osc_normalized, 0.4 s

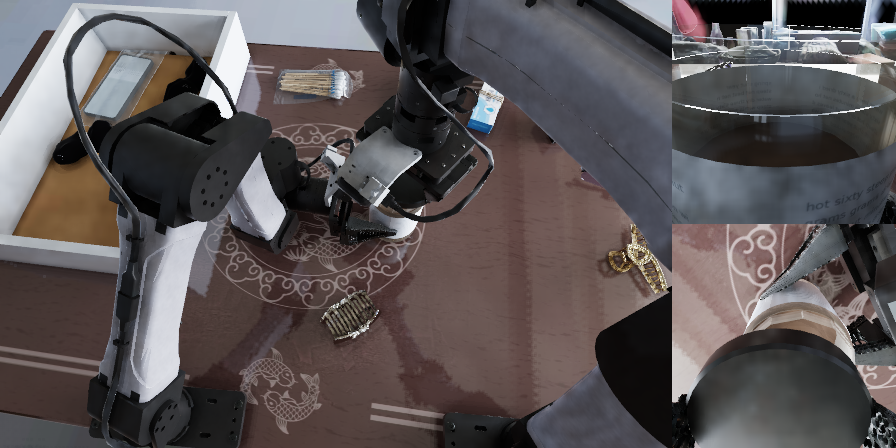R 302 -64 162, 0 -1 -100, 65 76 -1, 77. L 310 -55 51, -12 -99 0, -99 12 0, 76. Camera 48 -11 571, 40 7 -91, 9 -100 -4

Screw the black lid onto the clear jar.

[-0.007, 0.010, -0.098, -0.008, -0.005, 0.008, -0.24, -0.003, -0.003, -0.005, 0.000, 0.000, 0.000, 0.01]
